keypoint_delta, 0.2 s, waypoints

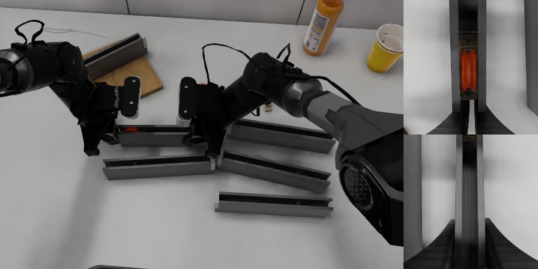R -23 650 347, -57 82 -1, 0 1 100, 21. L -170 659 345, 20 98 -5, 0 -5 -100, 5. Camera 687, 0 88 47, 100 0 0

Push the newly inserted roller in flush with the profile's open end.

R495500499499500518499500477 L490497497505499507505498498
